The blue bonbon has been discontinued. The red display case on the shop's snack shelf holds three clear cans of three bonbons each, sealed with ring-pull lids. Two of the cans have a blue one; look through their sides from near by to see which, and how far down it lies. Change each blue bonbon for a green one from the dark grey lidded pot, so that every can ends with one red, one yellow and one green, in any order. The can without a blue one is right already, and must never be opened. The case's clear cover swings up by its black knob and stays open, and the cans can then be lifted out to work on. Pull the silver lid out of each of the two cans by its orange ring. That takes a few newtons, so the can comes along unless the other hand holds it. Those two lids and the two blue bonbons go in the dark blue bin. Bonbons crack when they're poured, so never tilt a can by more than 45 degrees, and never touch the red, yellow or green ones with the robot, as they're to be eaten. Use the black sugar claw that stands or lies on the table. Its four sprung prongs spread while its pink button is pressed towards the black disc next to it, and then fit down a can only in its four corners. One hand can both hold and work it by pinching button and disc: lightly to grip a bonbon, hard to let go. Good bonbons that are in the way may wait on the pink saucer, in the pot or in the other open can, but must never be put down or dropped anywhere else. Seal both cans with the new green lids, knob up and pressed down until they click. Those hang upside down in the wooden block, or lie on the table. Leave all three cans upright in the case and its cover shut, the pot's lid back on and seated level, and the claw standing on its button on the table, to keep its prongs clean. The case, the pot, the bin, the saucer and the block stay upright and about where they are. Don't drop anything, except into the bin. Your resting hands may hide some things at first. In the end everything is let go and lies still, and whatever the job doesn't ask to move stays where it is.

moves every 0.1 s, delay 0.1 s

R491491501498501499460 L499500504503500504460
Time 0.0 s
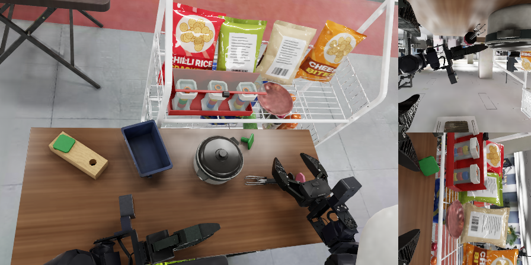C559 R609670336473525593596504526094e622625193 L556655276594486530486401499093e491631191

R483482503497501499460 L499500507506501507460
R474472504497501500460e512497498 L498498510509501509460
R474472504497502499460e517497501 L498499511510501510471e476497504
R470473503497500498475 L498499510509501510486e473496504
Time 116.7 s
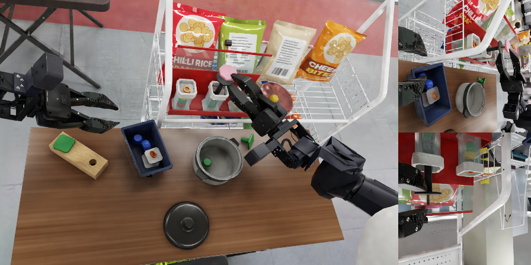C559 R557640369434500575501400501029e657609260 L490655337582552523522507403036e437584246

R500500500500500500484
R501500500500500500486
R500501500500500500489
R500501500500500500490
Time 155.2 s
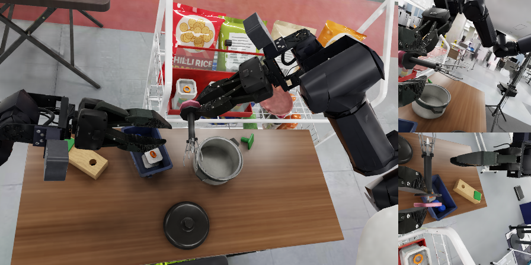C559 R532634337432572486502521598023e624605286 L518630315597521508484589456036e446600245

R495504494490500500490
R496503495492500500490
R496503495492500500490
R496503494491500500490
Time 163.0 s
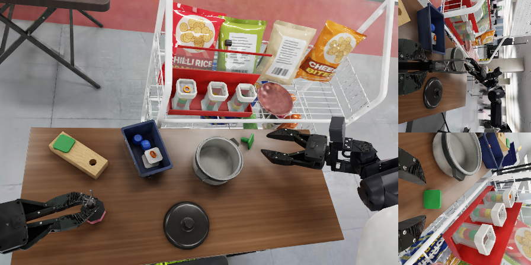C559 R593672339427558536544500590056e657619233 L486656285591519537537502407013e428586208

L501510498
L501509498e504510496
L501508498e504510496
L500508499
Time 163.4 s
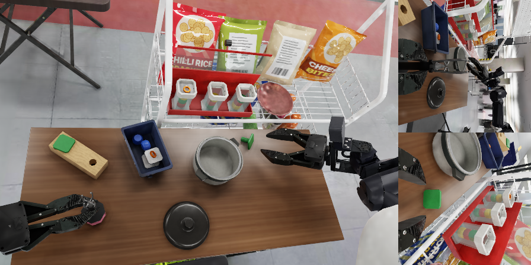C559 R593672339427558536544500590056e657619233 L486659284591519537537502407013e430589208

L501508499
L501505499
L501502499
L500502498
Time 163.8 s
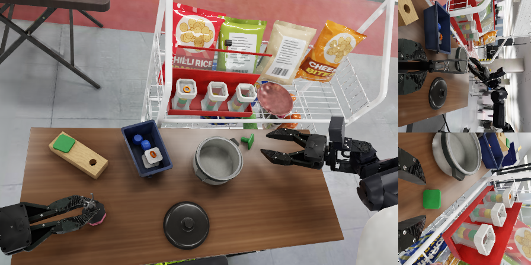C559 R593672340426558536544500590056e657619233 L486661284591519537537502407013e431592208

L500502498
L500502498
L500502498
L500502498
L500502498
L500502499
L500502499
L500502499
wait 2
R493506503
R488510505500501500500
R487509503
R491507503
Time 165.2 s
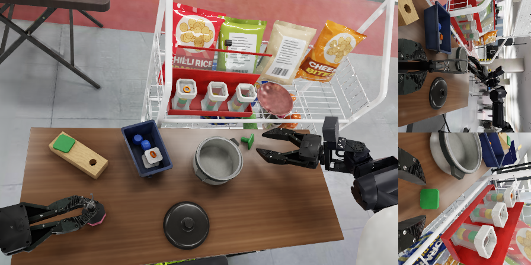C559 R590674341427557537544500590056e655620234 L486661284591519537537502407013e431592208

R493507503
R493506503
R493505502500501500500
R494504502
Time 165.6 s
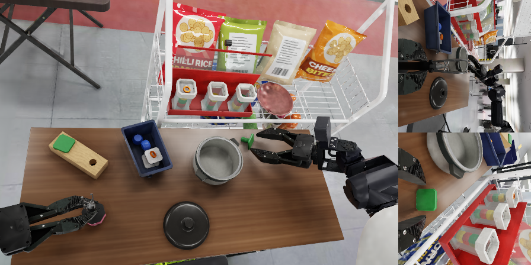C559 R587677342427557537545500589056e653621236 L486661284591519537537502407013e431592208

R494505501
R495505502
R497503502
R499501501
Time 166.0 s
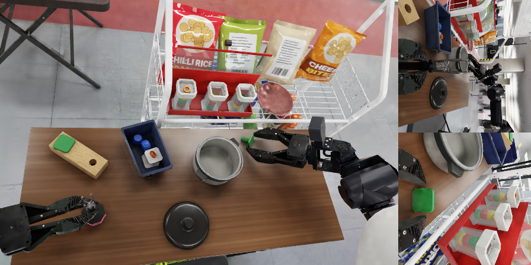C559 R585679343427558537545500589056e651622236 L486662284591519537537502407013e431592208

hold
hold
hold
R500500500500500500465 L501500500500500500523
R500500500500500500465 L501500500500500500523
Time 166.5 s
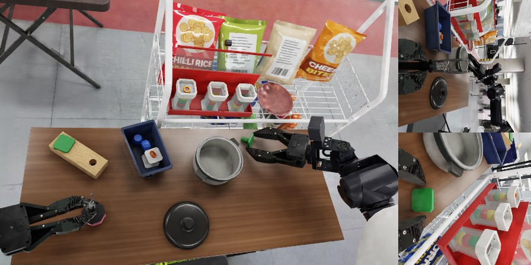C559 R584679343427557537545500589056e651622237 L486662284591519537537501407013e431592208

R500500500500500500471 L500499500500500500520
R500500500500500500481 L499496503501499499509
R500500500500500500481 L500496503
R500500500500500500481 L500496503
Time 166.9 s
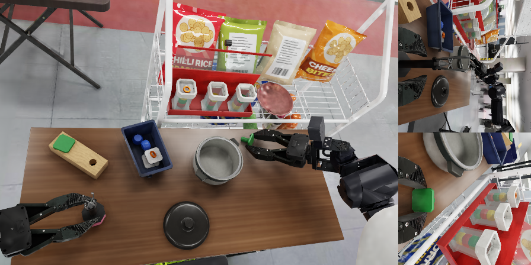C559 R584679343427558537545500589040e651622237 L486663283591520536537501407035e431592207

L500496503
L500496503
R499487500 L493494500
R499473499500500501490 L487493498
R492464498503498507490 L479492495
R486466496505496512490 L476491494
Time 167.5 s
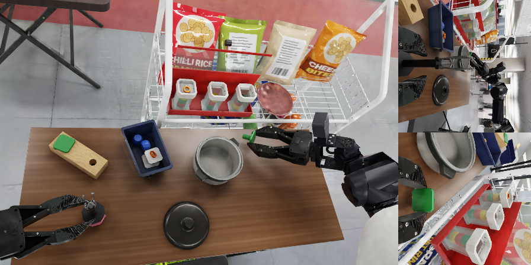C559 R583672343426556537545500589040e652622236 L483662282591519536537500407035e431591207

R488478495503497510490 L481493497
R487477495503497511490 L486475504499498499500
R482469494505495515490 L487456509497497498500
R480466494506494518490 L489443515496496498500
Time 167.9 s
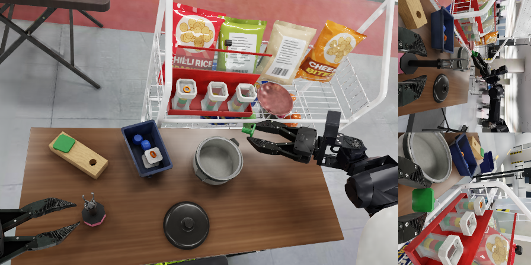C559 R577660341415539536539501592040e650623234 L476656280591520536538497407035e429585206

R481468494505494518490 L495440517495496497500
R480467495504494518490 L498437518495497496500
R480466496504495518490 L498437519495497497500
R480465496504495518490 L504438522494496497500
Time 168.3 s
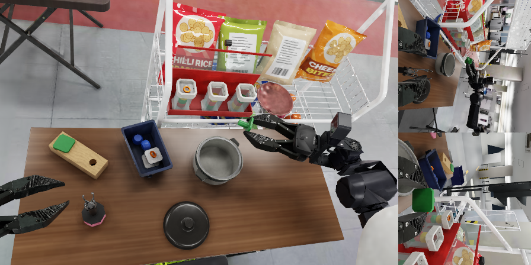C559 R568646338405513529530504595040e644626235 L474634285590520539542486410035e424563204

R479466495503494518490 L508439524493496496500
R479466495503493518490 L517450528493496496500
R478466494503493518490 L524461530494496496500e504473505
R479467495502494517490 L528473527495496496500e502487506
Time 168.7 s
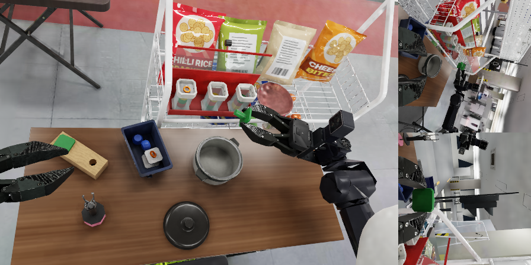C559 R559632336403487521520505598040e636629238 L478615294588521542546473416035e425547204

R480468495501494517490e486502513 L527485523495497497500
R487479497501496511490e497499511 L518490515497499497500
R488484496501496508490 L520490518498498497500
R488479496501496511490 L525493522497497497500
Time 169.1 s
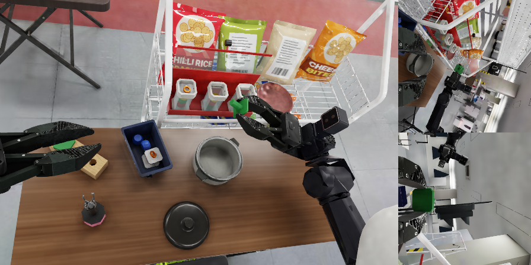C559 R552621334406468514512507599040e630630242 L487611302587522543549465420035e425545206

R490485497501497508490 L532492524496498496500
R496496499e507497506 L531492524496497496500
R501499500e514495506 L531491524496497496500
R500501499 L531492524496498496500
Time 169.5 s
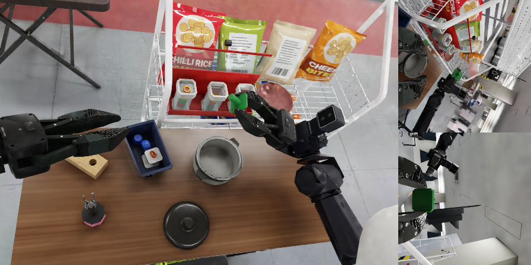C559 R550616333409459511509506599040e628630244 L497612310586523545551456426035e424554208

L531490525497498495500
L531488526497497496500
L529488526497496496500
Re509496504 L530486526497497495500
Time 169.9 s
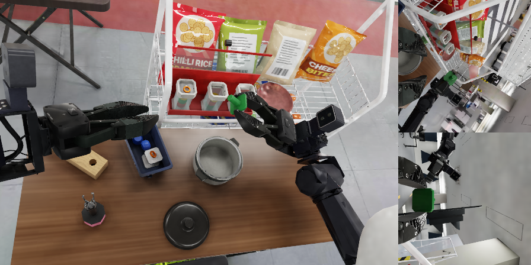C559 R549617333409460510508506599040e630630245 L508613318585524546551449431035e424571210

Re510496505 L530488525496497496500
R499502499 L531489525496497496500
L532489522494496495500
L533491519491495494500
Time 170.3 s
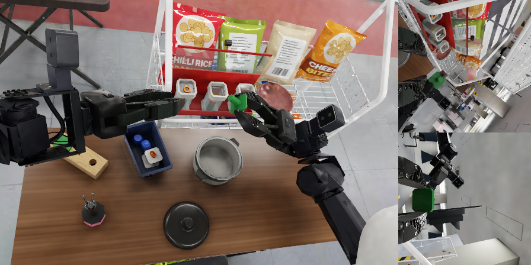C559 R550617333409460510508506599040e632629246 L519612327584524548552441438035e429586219

L531491506488495492500e514522515
L527491496486494492500e510518505
L521494490487494493500
Re506497503 L517496489490495494500
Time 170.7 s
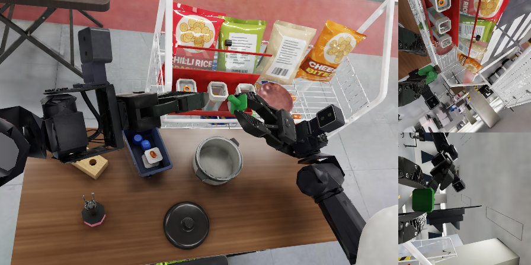C559 R550617333409460510508506599040e633629246 L532611329582527551551426457035e435595225

Re507497504 L512498491492496495500
L507496495496498497500
L506497501
L507497505
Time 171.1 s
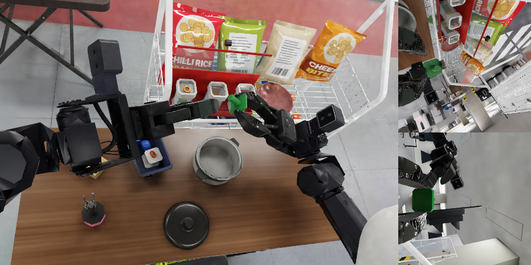C559 R549617333409460510508506599040e634628247 L536612326581529551549420467035e435597224

L508498506
L506498507
L506498506
L506497506
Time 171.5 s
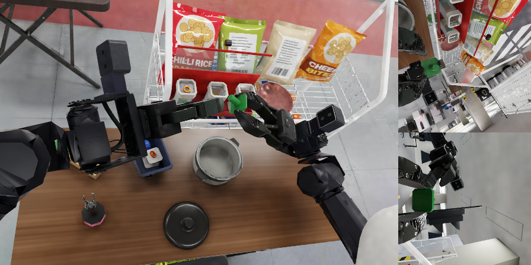C559 R550617333409460510508506599040e634628247 L539613328581528551549420467035e437600226

L504497505
L502496504
L500496503
L499496502
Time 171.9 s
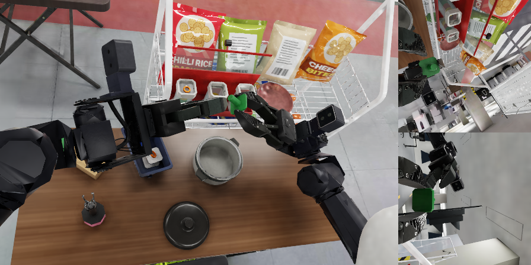C559 R550617333409460510508506599040e634628247 L540613329581528551549419467035e438601227

L499497502
L499497502
L499496502
L500496502
L500496502
L500496501
L499496501
L499496502
L500496502
L500496502
L507498506499500498500
L513499509498501498500
L514499508498501498500
L511497508
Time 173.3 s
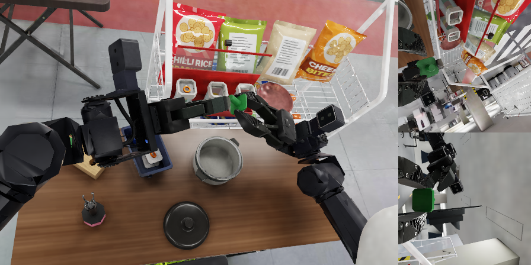C559 R550617333409460510508506599040e634628247 L543614330582528550548418468035e441603230

L509498507
L508498507
L507498507
L506498506
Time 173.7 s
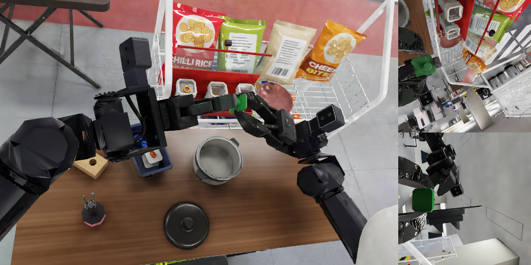C559 R550617333409460510508506599040e634628247 L547615332582528550547418468035e444605233

L506497506
L506497506
L504497505
L501497504
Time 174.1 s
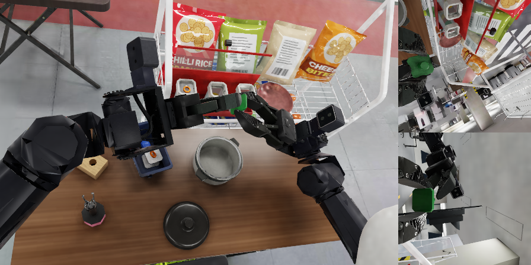C559 R550617333409460510508506599040e634628247 L550616334582528549547418468035e445606235

L499496503
L499495503
L499495502
L499495502
L500495502
L500495502
L499495502
L499495502
L500495502
L500495502
L499495502
L499495502
L500495502500500499465
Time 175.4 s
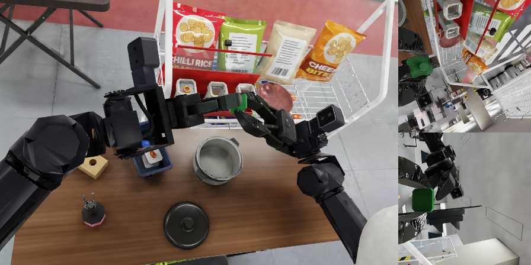C559 R550617333409460510508506599040e634628247 L550616334582528549547418468035e446606235

L500495502500500499465
L500495502500499499474
L500496502501499499487
L500496502501499499487
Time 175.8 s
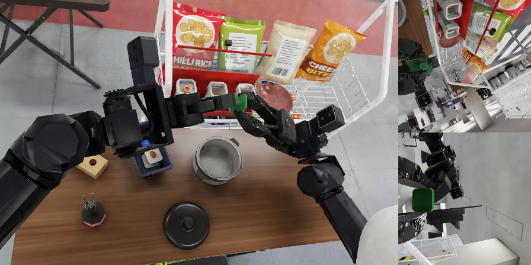C559 R550617333409460510508506599040e634628247 L550616334582528549547418469014e446606235

L500496501500500500487
L500495501
L500495502
L500495502
